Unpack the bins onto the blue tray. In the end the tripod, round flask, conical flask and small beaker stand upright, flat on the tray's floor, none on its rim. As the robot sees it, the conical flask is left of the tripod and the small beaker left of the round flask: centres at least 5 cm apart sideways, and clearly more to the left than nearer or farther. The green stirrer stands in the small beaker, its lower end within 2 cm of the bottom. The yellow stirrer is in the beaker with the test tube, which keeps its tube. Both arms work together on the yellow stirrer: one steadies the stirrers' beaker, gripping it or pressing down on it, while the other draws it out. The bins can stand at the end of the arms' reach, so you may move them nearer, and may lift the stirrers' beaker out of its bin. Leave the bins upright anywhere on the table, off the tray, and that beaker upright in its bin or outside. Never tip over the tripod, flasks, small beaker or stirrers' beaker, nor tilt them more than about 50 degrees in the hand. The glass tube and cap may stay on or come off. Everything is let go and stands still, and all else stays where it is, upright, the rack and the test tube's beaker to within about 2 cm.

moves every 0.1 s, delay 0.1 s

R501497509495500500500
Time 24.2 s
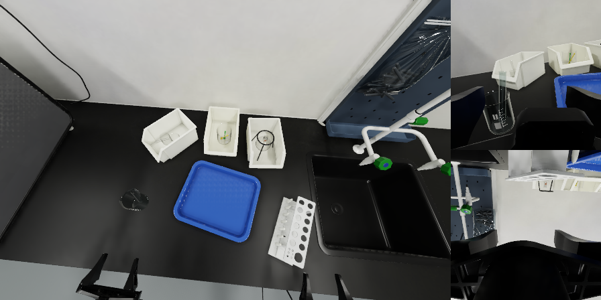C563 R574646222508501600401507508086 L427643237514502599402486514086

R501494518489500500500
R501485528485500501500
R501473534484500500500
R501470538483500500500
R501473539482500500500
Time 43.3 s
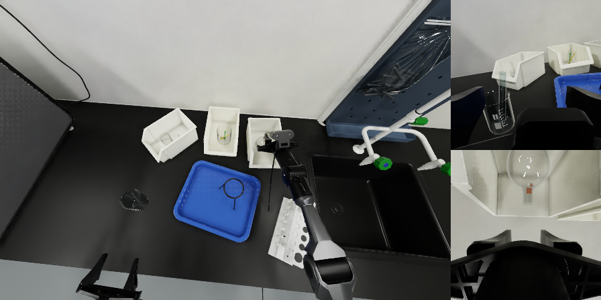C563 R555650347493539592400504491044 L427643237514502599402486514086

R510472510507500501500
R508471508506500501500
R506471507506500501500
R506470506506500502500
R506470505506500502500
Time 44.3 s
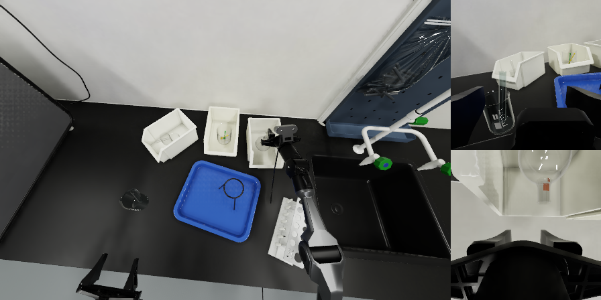C563 R559651353493537593400503491044 L427643237514502599402486514086

R502468498506501501500
R502468498506501501500
R502469498505501501500
R502475499505500501500
R502484499503500500500
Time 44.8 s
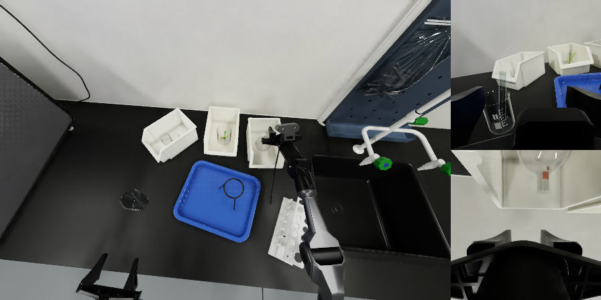C563 R559645353492533594400502491044 L427643237514502599402486514086

R501495500
hold
hold
R499502500
R499503500
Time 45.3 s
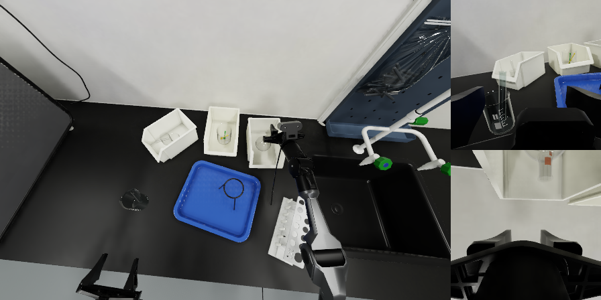C563 R559643353493532595400503491044 L427643237514502599402486514086

R499503500
R499503500
R499502500
R499502500
R499502500
R499502500
R499502500
R499502500
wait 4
R493514494494500499500
R486525489488500499500
R484533488485500499500
R483530489487500499500
R487526492489500498500
R491522495491500499500
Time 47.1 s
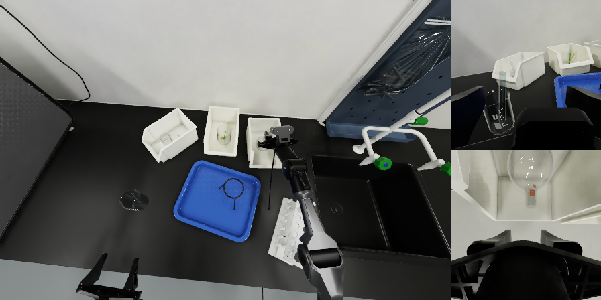C563 R553653349493546589400503490044 L427643237514502599402486514086

R497520500494501499500
R500515504497501499500
R501511506
R500509505
R501505503
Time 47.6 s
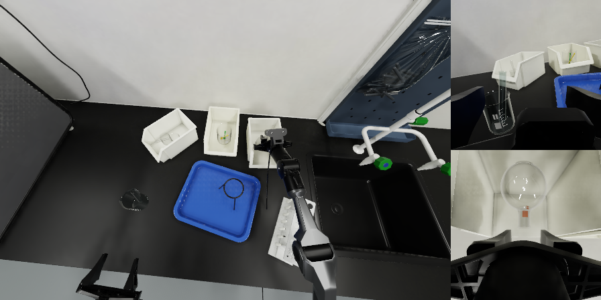C563 R552661350494550586400503491044 L427643237514502599402486514086

R500503503
R500503503
R500504504
R500505504
R501503502
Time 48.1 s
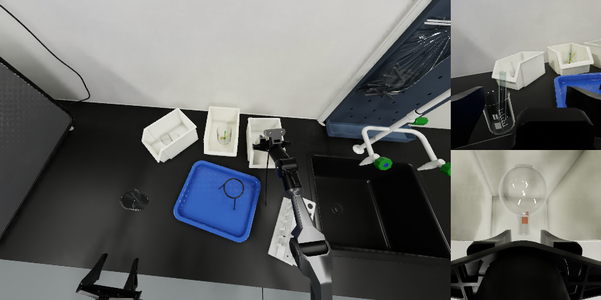C563 R551663352493550586400503491044 L427643237514502599402486514086

hold
R501497499
R501496499
R501496499500500499494
R501496500500500499494
